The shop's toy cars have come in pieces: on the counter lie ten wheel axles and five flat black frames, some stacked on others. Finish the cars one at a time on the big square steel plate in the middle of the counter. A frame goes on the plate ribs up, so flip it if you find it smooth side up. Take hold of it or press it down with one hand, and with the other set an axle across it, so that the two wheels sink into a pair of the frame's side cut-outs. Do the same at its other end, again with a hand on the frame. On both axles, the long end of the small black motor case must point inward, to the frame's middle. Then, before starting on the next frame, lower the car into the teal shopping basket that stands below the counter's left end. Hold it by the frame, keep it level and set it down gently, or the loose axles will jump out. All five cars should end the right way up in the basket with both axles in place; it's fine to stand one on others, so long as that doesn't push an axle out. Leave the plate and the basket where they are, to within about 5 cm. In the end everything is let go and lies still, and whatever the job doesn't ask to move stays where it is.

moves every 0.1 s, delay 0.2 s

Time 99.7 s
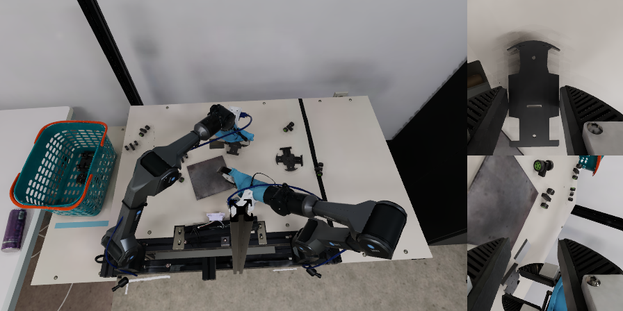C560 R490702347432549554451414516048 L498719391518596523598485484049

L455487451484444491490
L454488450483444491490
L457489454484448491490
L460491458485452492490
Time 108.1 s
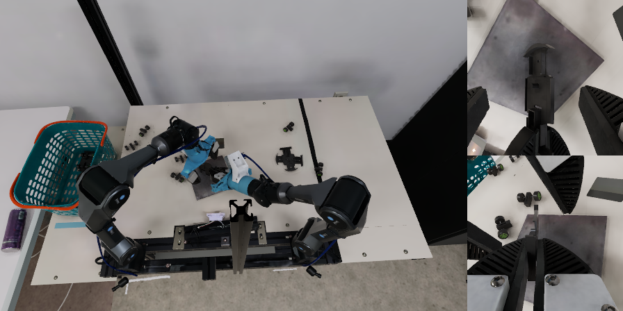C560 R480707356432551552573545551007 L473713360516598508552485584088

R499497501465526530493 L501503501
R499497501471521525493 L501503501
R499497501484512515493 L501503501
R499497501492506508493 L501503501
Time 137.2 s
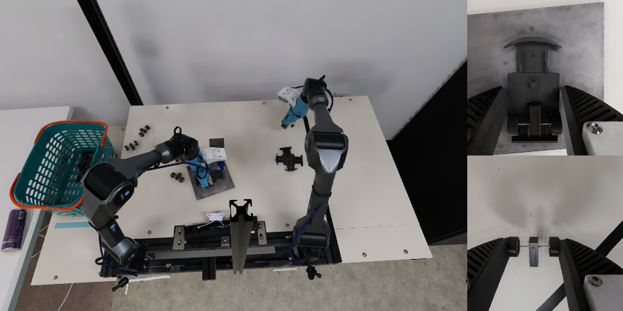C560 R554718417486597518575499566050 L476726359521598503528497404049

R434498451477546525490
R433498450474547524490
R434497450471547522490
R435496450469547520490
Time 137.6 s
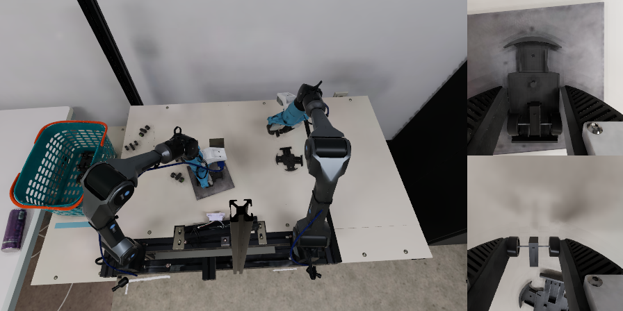C560 R538716403471595510594527521050 L476726359521598503528497404049

R435496449467546518490
R435496448464546516490
R436496448462546513490
R436496450460545511490
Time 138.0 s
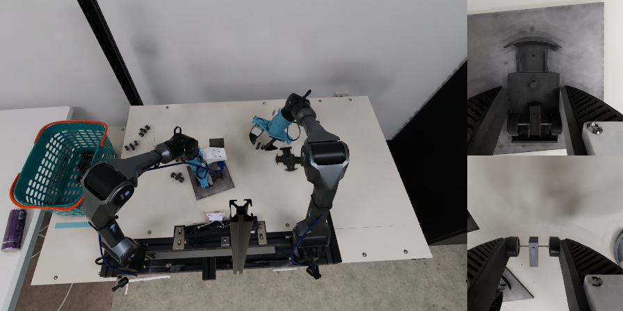C560 R520716388456590498583539460050 L476726359521598503528497404049

R437496451459544508490
R438496453459543506490
R444501464471530504490
R450506474483518503490
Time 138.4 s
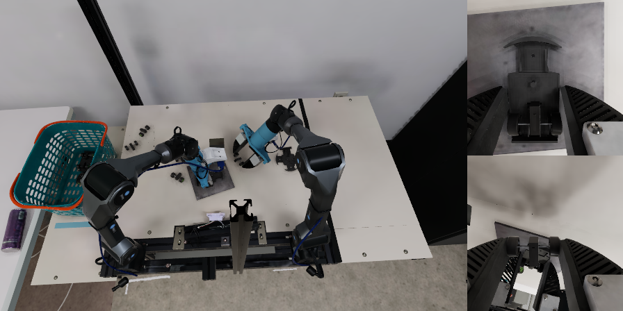C560 R501717372445582485548516414050 L476726359521598503528497404049

R464511486493508502490
R475515491496504501490
R487513494497502501490
R493508495
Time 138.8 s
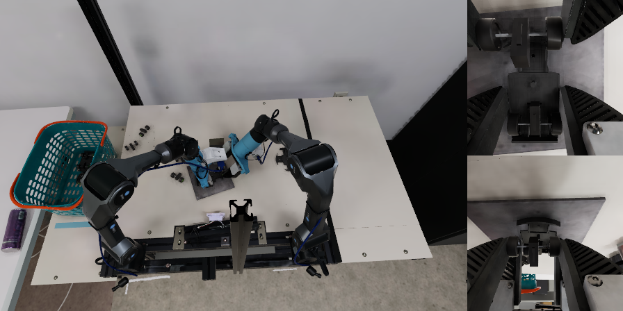C560 R487719364441579482529500404050 L476726359521598503528497404049

R496503495
R497501495
R497501495
R497501494
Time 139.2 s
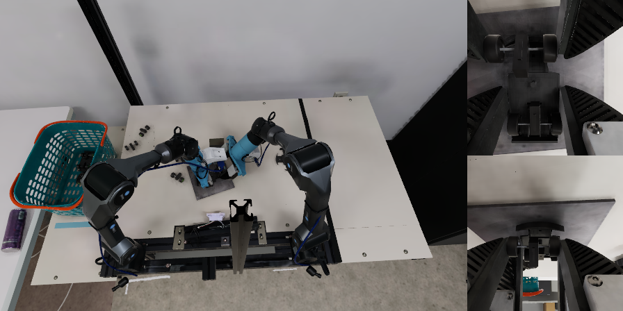C560 R486721364441579482528499404050 L476726359521598503528497404049

R497501494
R497501494
R497501494
R497501494
R498501496
R498500498
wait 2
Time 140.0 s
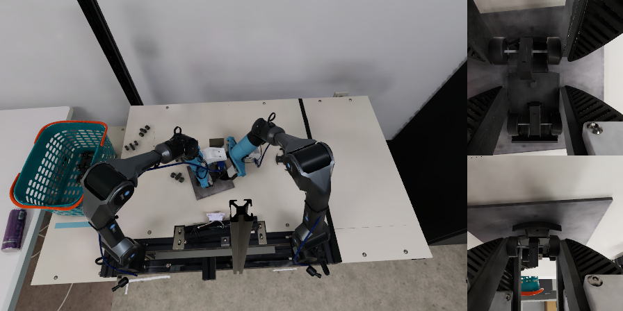C560 R486721363441578482527498404050 L476726359521598503528497404049

hold
R498503497
R496505496
R497506497500501500490
R498507498
R499507500
R500507501
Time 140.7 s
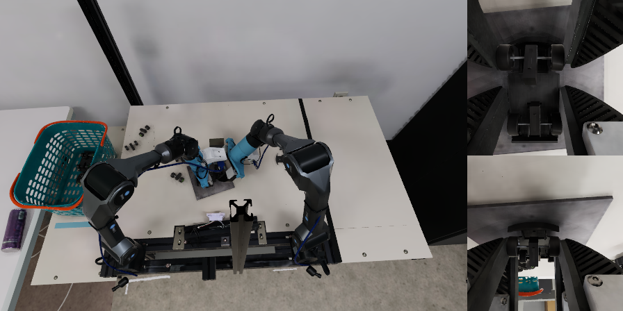C560 R485723361440578481526497404050 L476726359521598503528497404049

R500505501
R500503500
R501502500
R501502500
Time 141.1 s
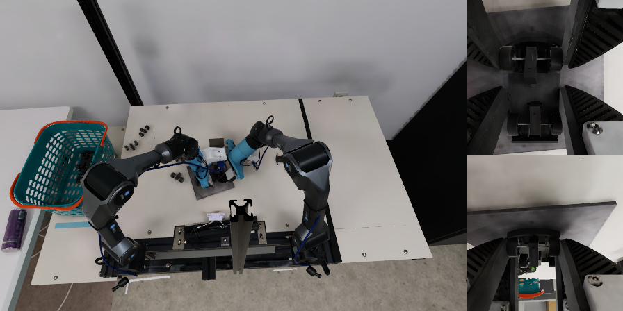C560 R484724362440578482526497403050 L476726359521598503528497404049

R501502500
R501502500
R501502500
R501502500
R501502500
R501502500
R501502500
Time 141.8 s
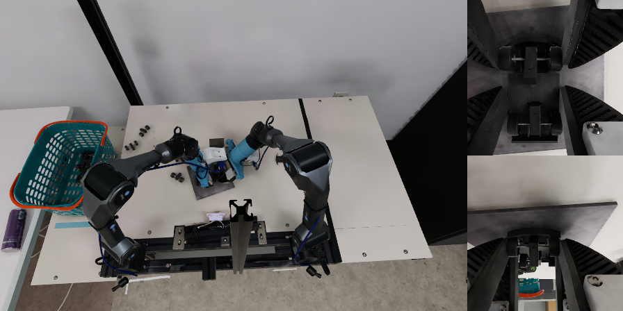C560 R484724362440578482526498403050 L476726359521598503528497404049

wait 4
R500501500500500499518
R500501500500500499518
R500501500500500500513
R500498499
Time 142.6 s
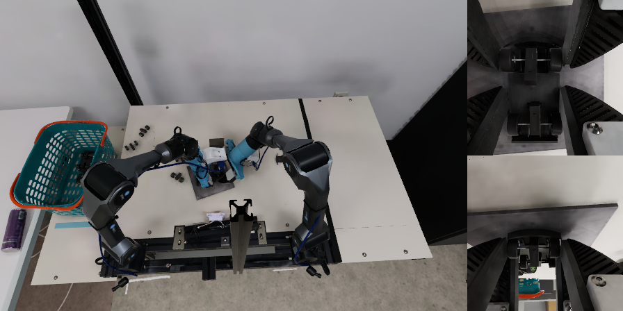C560 R484725362440578482526498403060 L476727359521598503528497404049

R500497499
R500497499
R500497499
R500497499
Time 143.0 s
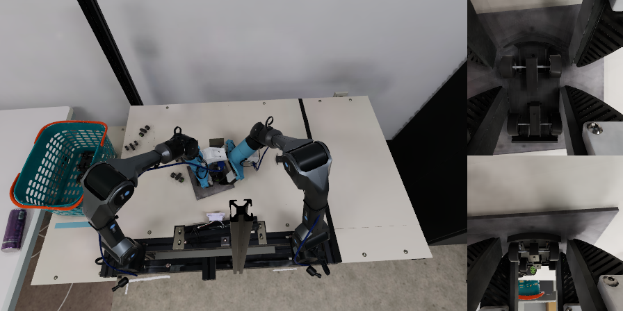C560 R484725362440578482526498403067 L476727359521598503528497404049

R500497499
R508489502
R517481504
R524474505
R527469506
R518475505
R509482504
R502489502
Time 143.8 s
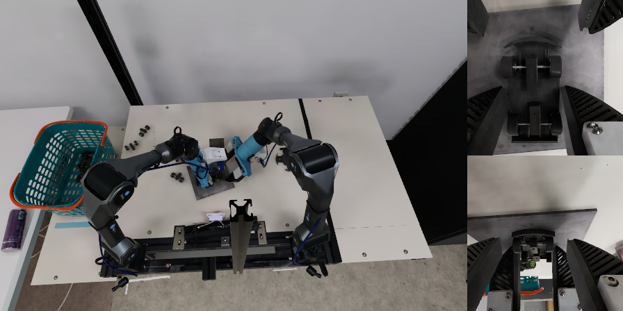C560 R491720363440578482526497403067 L476727359521598503528497404049

R501491502
R500491503
R500491503
R500491502
R500491502
R500491502
R500491503
R500491503
R500492502
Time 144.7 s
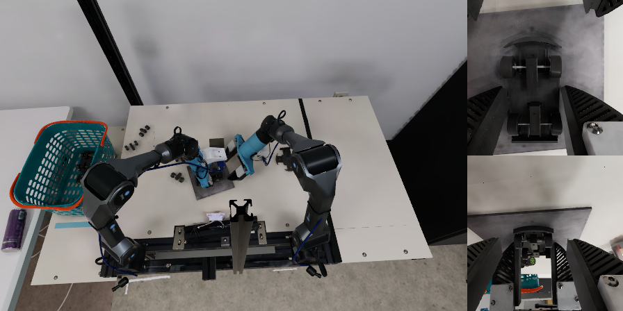C560 R493719363440578481526497404067 L476727359521598503528497404049

R501493502
R501494502
R501494502
R500494502
R500494502
R500494502
R500494502
R500494502
R501495501
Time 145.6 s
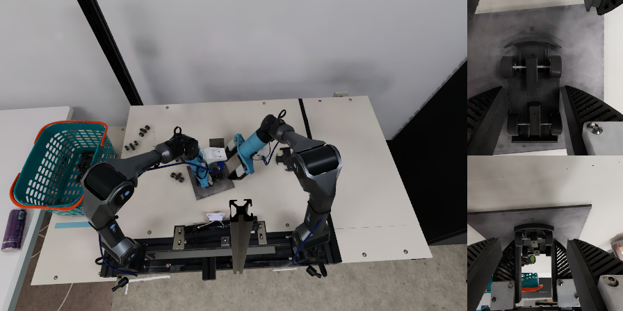C560 R493718363440578481526497404067 L476727359521598503528497404049

R501497501
hold
hold
hold
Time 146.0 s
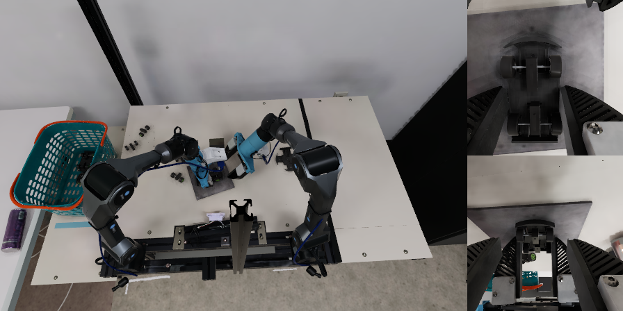C560 R493716364440578482527498404067 L476727359521598503528497404049

R518499505510490496500 L498483500500499500490
R535499509521481493500 L496466500500498500490
R555498513532469489500 L475461503500487500490
R568498516537461485500 L454460507501477500490
R574500516537456482493 L434470510501467500490
R577501515535454479493 L423480509500462500490
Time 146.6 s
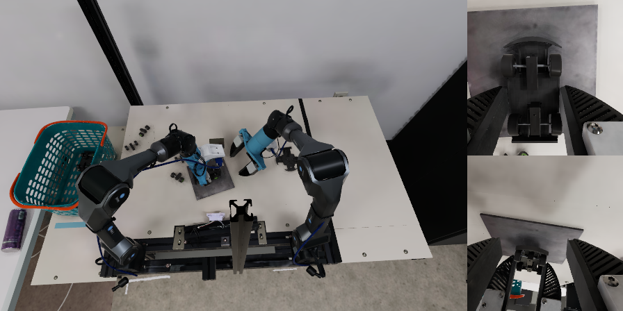C560 R504714368449585489546517413067 L473720359521598504535496406049

R577502516532453476495 L419484507500460500490
R577501517530452474500 L420485506500460500490
R577501519526451471500 L421484506500460501490
R577500520523450469500 L421485506500461501490
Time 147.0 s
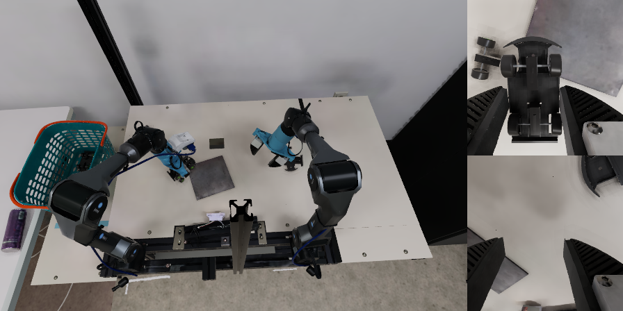C560 R527713373469595503585529457060 L448714362518598512570496429049

R559511516517461475500 L420485506500460501490
R540522512511472482500 L420485505500460500490
R519520507506485490500 L420484505500460500490
R508513505504493495500 L420482506501461501490
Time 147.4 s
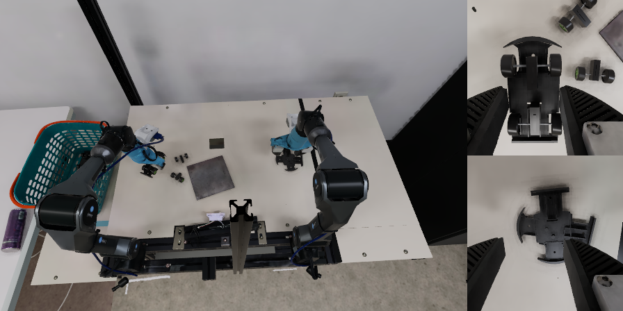C560 R549714378491598516599507507060 L422711365510598518594496467049

R503507504502496498500 L421482510502463501490
R501506503 L421485511501466501490
R501505503 L421490513500473501490
R500505503 L422493515501480502490
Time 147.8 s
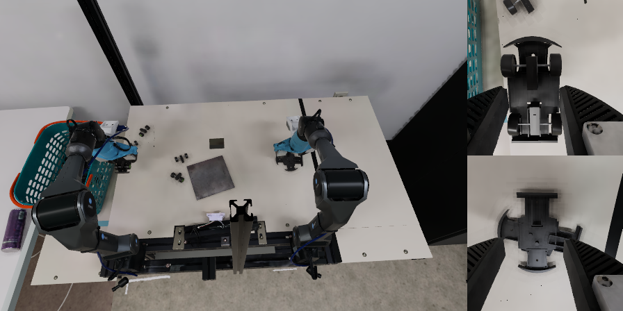C560 R552717379495598519599502515060 L395707366502598521599496511049

R500505503 L422494517501484502490
R500505503 L422494517501486502490
R500505503 L423494517501488502490
R500505503 L425495517501489502490
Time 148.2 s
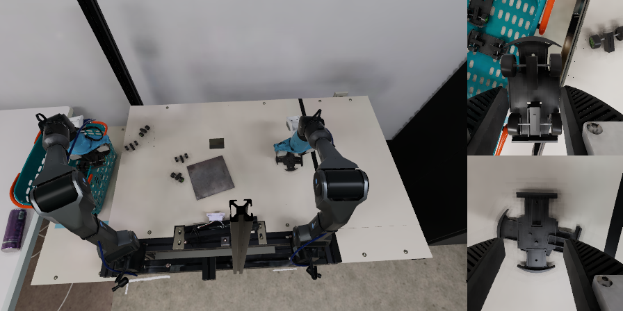C560 R552717379495598519599502516060 L369707371495598521593497536049

R500505502 L443514520500502500490
R500504501 L459532523500514499490
R500502500 L475551526499527497490
L483560530499534497490
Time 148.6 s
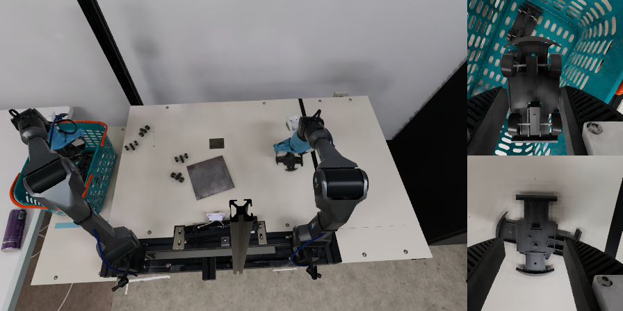C560 R552717380495598520599501517060 L346711376493598521590497543049

L489562532501534497490
L494561531502530497490
L503556527503518497490
L510552524503509497490
